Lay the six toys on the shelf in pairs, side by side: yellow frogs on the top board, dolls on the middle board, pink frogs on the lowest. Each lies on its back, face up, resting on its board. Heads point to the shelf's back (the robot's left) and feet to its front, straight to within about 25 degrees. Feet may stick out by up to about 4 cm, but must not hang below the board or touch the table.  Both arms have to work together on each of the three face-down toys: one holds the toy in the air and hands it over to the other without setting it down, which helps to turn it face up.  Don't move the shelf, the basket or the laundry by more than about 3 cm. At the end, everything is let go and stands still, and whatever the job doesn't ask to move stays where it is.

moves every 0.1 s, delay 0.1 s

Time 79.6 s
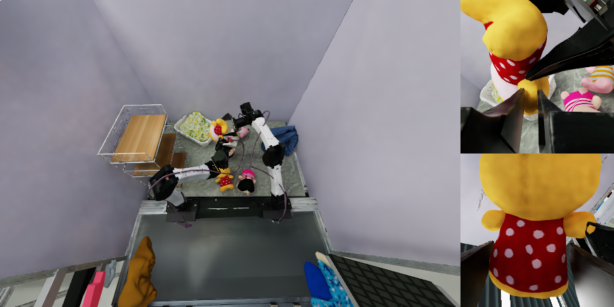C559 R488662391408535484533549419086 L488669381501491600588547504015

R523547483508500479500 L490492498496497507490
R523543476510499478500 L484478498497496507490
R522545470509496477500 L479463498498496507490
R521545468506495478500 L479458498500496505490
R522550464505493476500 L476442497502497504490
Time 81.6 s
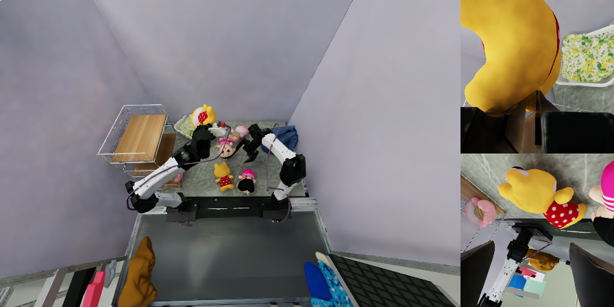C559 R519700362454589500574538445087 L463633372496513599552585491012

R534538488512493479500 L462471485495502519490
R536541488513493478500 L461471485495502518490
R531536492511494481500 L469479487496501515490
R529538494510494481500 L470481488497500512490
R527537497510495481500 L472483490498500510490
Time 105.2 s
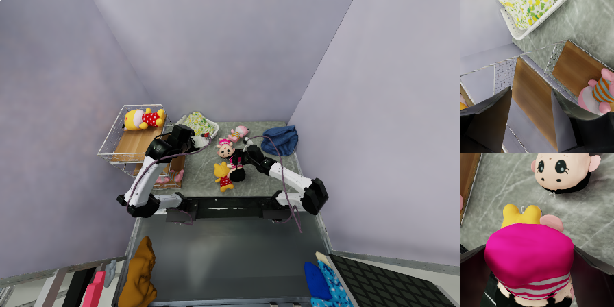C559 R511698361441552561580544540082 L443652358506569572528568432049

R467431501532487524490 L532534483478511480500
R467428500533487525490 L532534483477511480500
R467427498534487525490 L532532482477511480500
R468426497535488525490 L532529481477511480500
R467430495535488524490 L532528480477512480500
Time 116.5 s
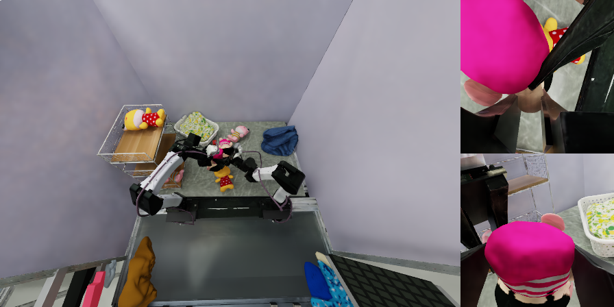C559 R482679357415471544539521589087 L474691347566574512524494403022

R516527496490502491500 L498500503
R509532499486503488500 L491499506503497503490
R504536501483504485500 L486498507505495505490
R503542500479505482500 L483497509506494506490
R503547501476507479500 L481495509507493506490
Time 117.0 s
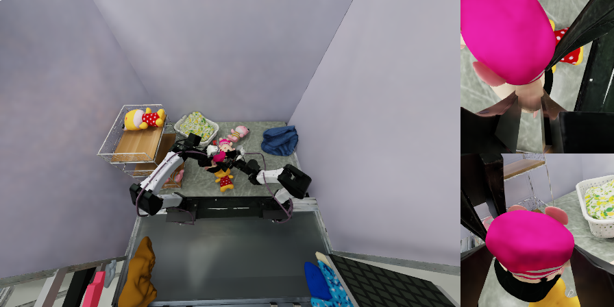C559 R486684355414481547542525587087 L474691347567574513524495403021

R504549500475508478500 L481494509508493507490
R504544501476508478500 L482494507507493507490
R505531498478508481500 L482495508507493509490
R506522496480508483500 L481496509507492510490
R508520493480509483500 L477493512509490512490
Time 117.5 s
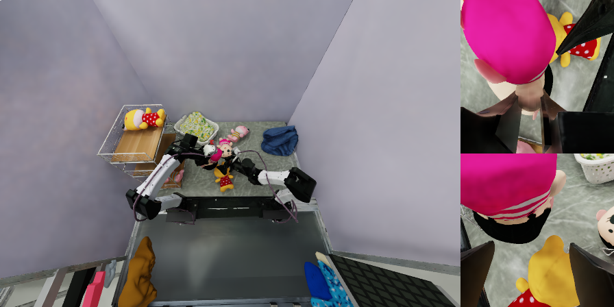C559 R487700353417515553555533577087 L468688349561575524531506405021

R510521492480509483500 L474489514511489514490
R512520490480509483500 L472483516514487517490
R514519489481510483500 L471479517515486519490
R515517487482510483500 L472476513515486521490
R515514485482510483500 L472476511514485523490
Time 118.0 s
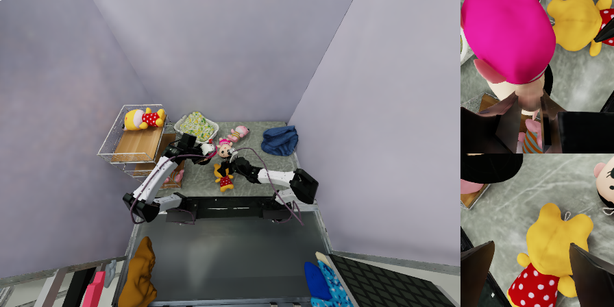C559 R490708349426542553567535565087 L461684354545579542539525411020

R516513485482511483500 L471475507514485524490
R517514484483511483500 L471475504514485524490
R517517483483511482500 L470475503515486525490
R517522482483511481500 L470474503516486525490
R515523483483511481500 L470472505517487525490
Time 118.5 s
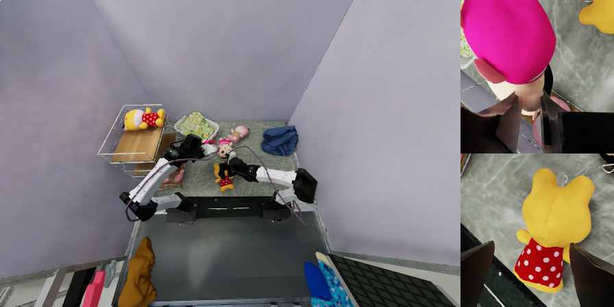C559 R492712343440563549578533554087 L456675355522578559538549421020

R513522484484511482500 L470471507518487524490
R511520485486511484500 L471470509518487524490
R510519487488510486500 L472470511519487524490
R507518487490509487500 L474471512519488525490
R504516487492508488500 L476472514519488525490
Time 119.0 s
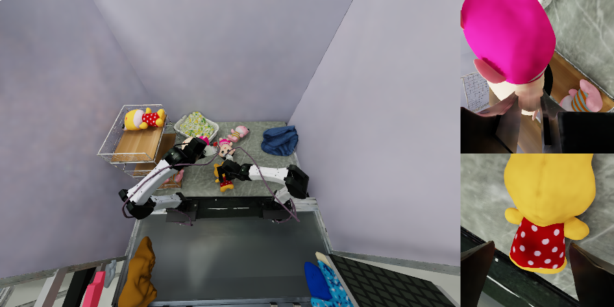C559 R494721337457581540587526543087 L449667356499568574530570436020

R503509491495507491500 L481478512514490521490
R502506493496506492500 L482482512514491521490
R503505496497505493500 L483484512513491521490
R502502499498505494500 L486487510511493518490
R506500502499505496500 L486490508510493518490
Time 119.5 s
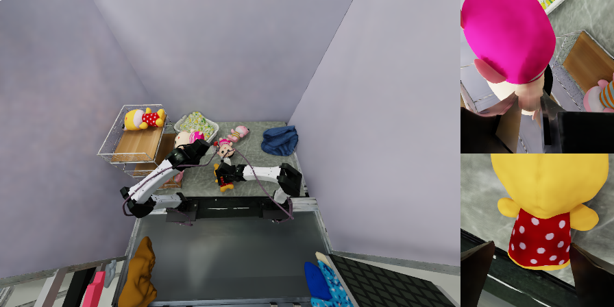C559 R493726333465587535590521538087 L444661359482555582520583449020

R509496505500505497500 L486491506509493517490
R509494507501505498500 L486493505508494516490
R509494507501504498500 L485493503507494514490
R508494505501504498500 L485494501507494513490
R508494505501504498500 L483494499506494512490
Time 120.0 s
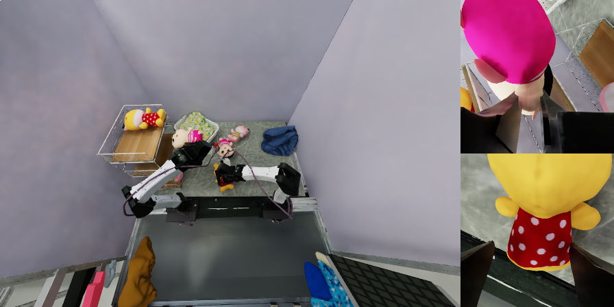C559 R493727332466587535590520538087 L442661361473547584511588454020

R508494505501504498500 L485494499506494511490
R508494505501504498500 L487493500505495509490
R508494505501504498500 L490493500504495508490
R507494505501504499500 L491494500504495507490
R504493505501503500500 L491494500503495507490
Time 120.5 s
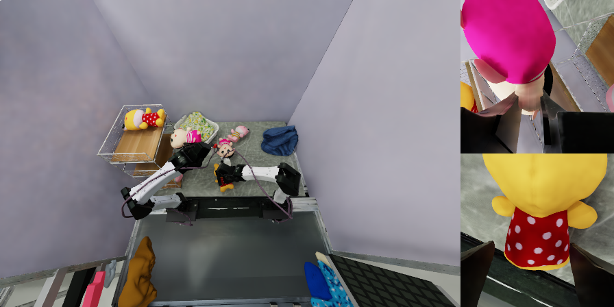C559 R494727333468588535591518537087 L440661361471544585508590456020

R501493504 L491495500503495507490
R500495502 L491495500503495507490
R499496502 L491495500503495507490
R499496502 L491495499503495507490
R499496502 L491495499503495507490
R499496502 L491495499503495507490
R499495502 L491495499503495507490
R499496502 L492496499502495506490
R499496502 L492496499502495506490
